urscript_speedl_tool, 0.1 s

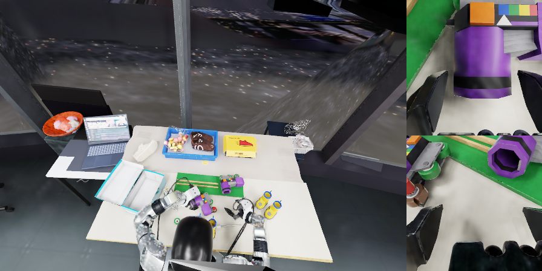R 193 980 384, -60 45 66, 78 15 61, 83. L -14 987 399, 53 82 22, 42 -2 -91, 67. Camera 1019, 3 74 67, 100 -3 0

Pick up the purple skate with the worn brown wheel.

speedl(in_tool([0.000, 0.000, 0.000, 0.00, 0.00, 0.00]), a=5) # right
rq_move(0) # right
speedl(in_tool([-0.003, 0.002, -0.009, 0.00, 0.00, 0.00]), a=5) # left
rq_move(60) # left
